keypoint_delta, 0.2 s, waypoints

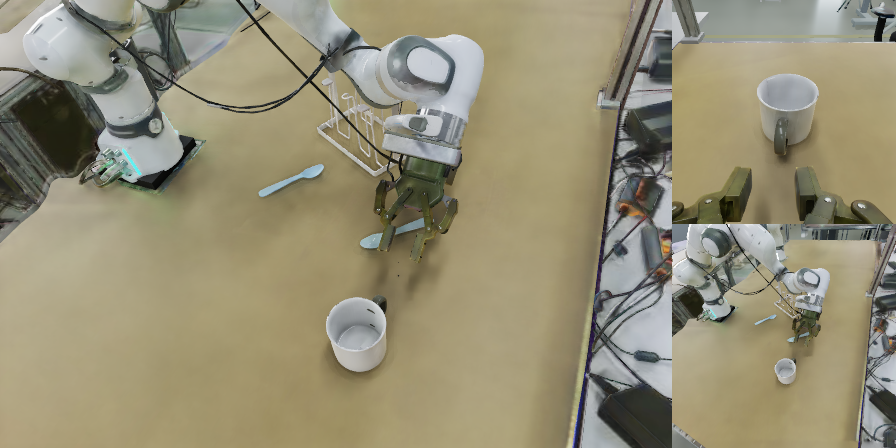R 30 654 498, -37 60 -71, -90 -3 44, 37. Camera 750, -9 75 65, 99 12 0

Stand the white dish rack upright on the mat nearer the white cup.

R470466539508524521513516508
